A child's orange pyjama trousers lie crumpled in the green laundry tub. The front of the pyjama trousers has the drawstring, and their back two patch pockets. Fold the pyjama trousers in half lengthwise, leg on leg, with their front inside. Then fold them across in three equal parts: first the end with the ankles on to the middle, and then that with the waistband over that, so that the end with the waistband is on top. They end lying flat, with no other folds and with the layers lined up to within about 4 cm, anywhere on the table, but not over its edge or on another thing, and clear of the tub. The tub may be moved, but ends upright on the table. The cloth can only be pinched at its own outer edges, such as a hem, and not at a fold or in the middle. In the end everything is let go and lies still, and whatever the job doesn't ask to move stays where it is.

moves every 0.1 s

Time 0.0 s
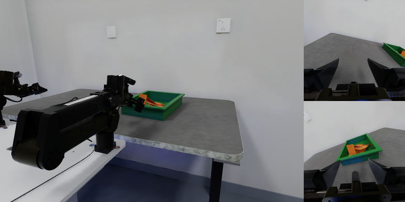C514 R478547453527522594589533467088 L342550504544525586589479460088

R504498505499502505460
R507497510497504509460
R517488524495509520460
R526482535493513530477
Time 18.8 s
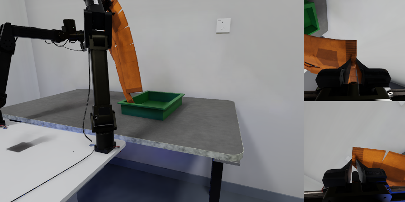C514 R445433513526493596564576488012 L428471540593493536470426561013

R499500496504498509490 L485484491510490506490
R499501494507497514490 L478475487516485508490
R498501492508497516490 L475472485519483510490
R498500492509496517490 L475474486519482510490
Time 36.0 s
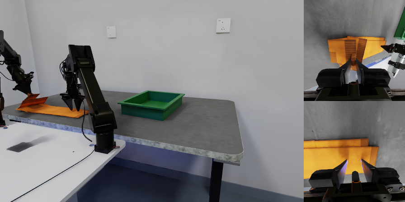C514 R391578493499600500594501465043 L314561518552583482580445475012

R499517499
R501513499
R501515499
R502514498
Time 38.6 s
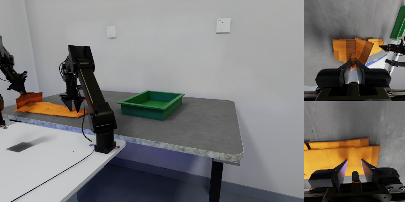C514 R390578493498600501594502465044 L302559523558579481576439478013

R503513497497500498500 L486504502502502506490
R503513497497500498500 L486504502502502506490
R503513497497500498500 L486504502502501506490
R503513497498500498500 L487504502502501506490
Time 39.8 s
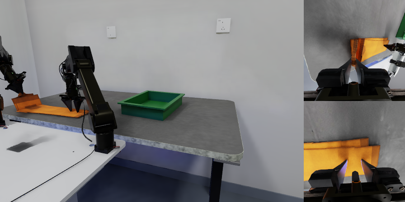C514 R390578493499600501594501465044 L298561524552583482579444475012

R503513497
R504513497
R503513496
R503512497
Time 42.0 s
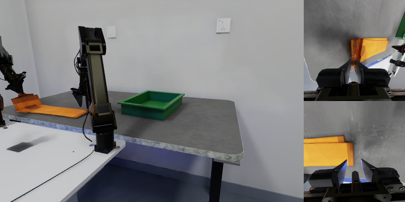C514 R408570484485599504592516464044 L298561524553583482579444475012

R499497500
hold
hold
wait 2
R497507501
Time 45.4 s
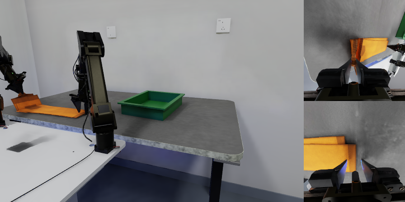C514 R405578485483598505593517466044 L298561524553583482579444475011

R501497499
hold
hold
hold
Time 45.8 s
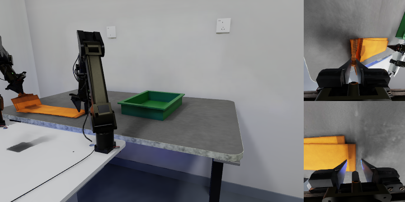C514 R405578485483598505593517466044 L298561524553583482579444475011

R500500501500500500460
R500500501500500500460
R500500500500500500471
R500501499499500500489
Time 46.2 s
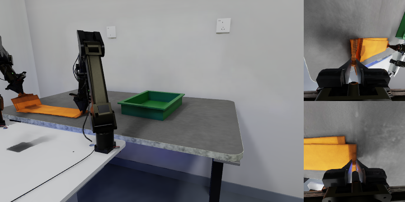C514 R405577485483598505592517466012 L298561524553583482579444475011

R500501500499500500489
R500501500500500500489
hold
hold
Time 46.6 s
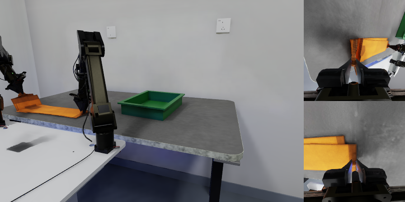C514 R405577485484599505592517466012 L298561524553583482579444475011

hold
hold
R498493500
R497486501
R491468503
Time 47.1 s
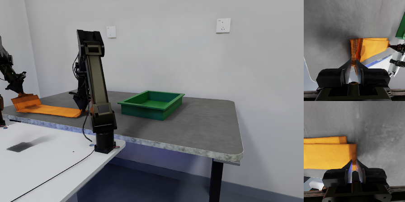C514 R404575486483598505592517466012 L298561524553583482579444475011

R488453504499500499490
R482448505497500492490
R480453503494500485490
R476462501499501489490
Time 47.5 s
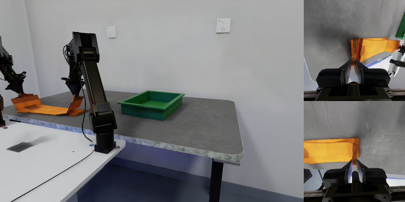C514 R395556491489599505594513467012 L298561524553583482579444475011

R476465501504501496490
R468467510512502505490
R462472514516502511490
R453480518517501514490
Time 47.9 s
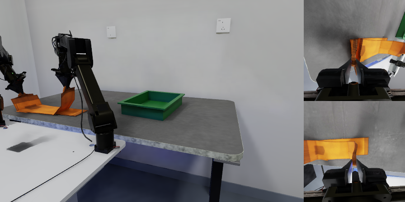C514 R383544492486598515593518468012 L298561524553583482579444475011

R448482523518501516490
R447490524517501516490
R446497525515501515490
R446506524513501514490
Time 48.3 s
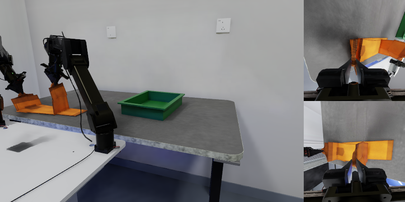C514 R361541501466587535586544474012 L298561524553583482579444475011

R447511523512501514490
R450518522511500513490
R453524522510500511490
R461529518507500509490
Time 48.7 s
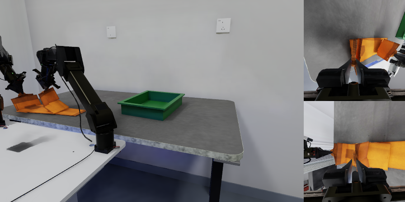C514 R343551507455578544579558480012 L298561524553583482579444475011

R469528514505500507490
R479518511504500505490
R486511508503500504490
R492502504503500503490
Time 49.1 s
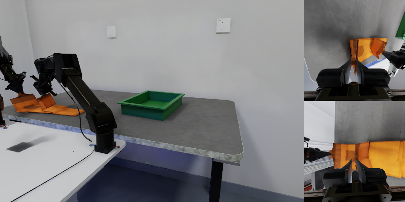C514 R337558510451574546577562482012 L298561524553583482579444475011

R495501502
R497501500
hold
hold
hold
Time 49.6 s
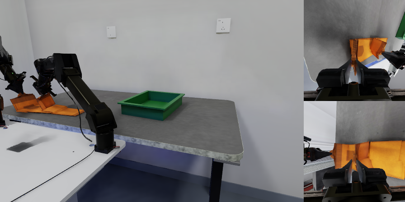C514 R336558511450573547576563483012 L298561524553583482579444475011

hold
hold
hold
hold
R500501500500500500524
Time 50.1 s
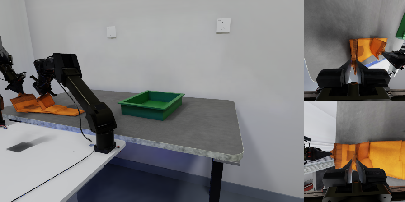C514 R336558511450573547575563483014 L298561524553583482579444475011

R500501500500500500524
R501501500499500499518
hold
hold
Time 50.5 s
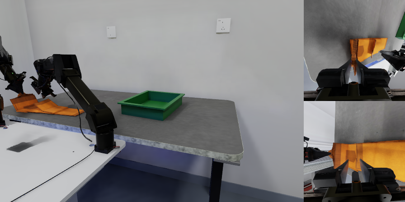C514 R336559510451574546576562482034 L298561524553583482579444475011

R500497502
R499497501
R495499503502500502500
R492502504503500503500
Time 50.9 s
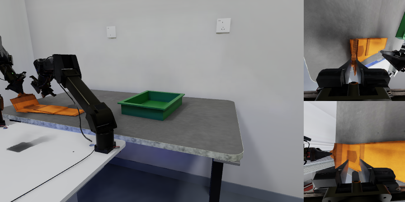C514 R335558511450572547575563483034 L298561524553583482579444475011

R480504508507500507500
R470505511510500511500
R479490506508500509500
R494474501504500505500
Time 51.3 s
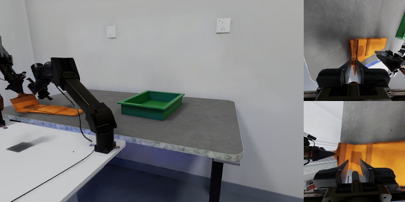C514 R328560513444564552570571489034 L298561524553583482579444475011

R522473493495501496500
R543482484487501487500
R559499475481500483500
R565512469479499481500
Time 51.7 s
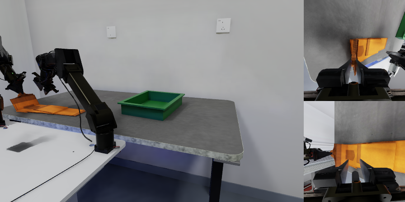C514 R341553509453576545577560480034 L298561524553583482579444475011

R565512468482498485500
R564509468486498488500
R562507470488498491500
R561506472489498491500
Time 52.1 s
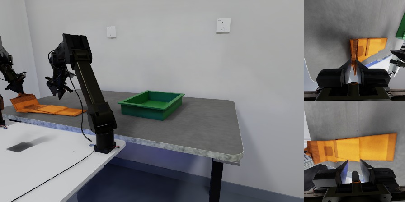C514 R370559495469592525587538469034 L298561524553583482579444475011

R561506472488498491500
R562506471488498490500
R556506472489498491500
R550505474490498492500
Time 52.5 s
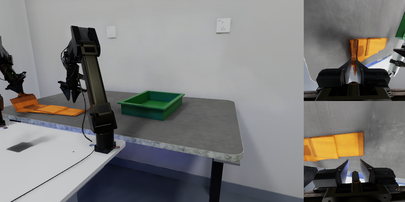C514 R391561486479597512591524465034 L298561524553583482579444475011

R534503481492498495500
R523500488495499497500
R510498493
R503497496
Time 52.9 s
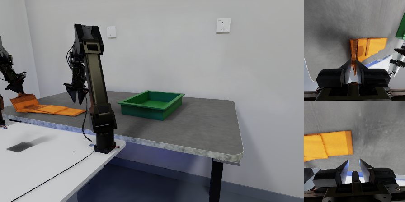C514 R401563481484599505592516465034 L298561524553583482579444475011

R500497497
R500497497
R500497498
R500497498
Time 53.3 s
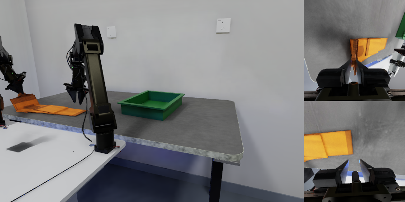C514 R401563481484599505592516465034 L298561524553583482579444475011

R500497498
R500498499
hold
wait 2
R499507509500498500500
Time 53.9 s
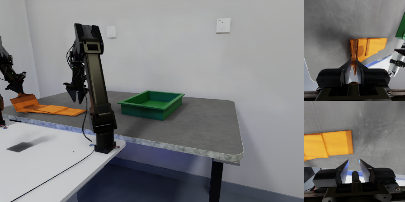C514 R400562481484599505592517465034 L298561524553583482579444475011

R497514517
R498526526499495500500
R497533532500494500500
R498531524501495500500
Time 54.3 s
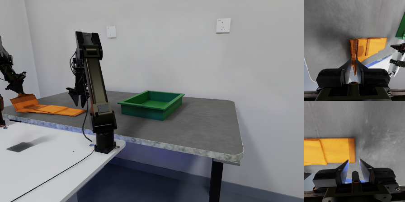C514 R400572490484599503594516470034 L298561524553583482579444475011

R498527514
R498517507
R499513504
R500508501
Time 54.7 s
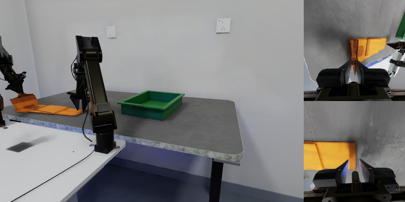C514 R399577493484599504595517472034 L298561524553583482579444475011

R500505501
R501504500
R501503500
R500503501
R500503501
R500503501
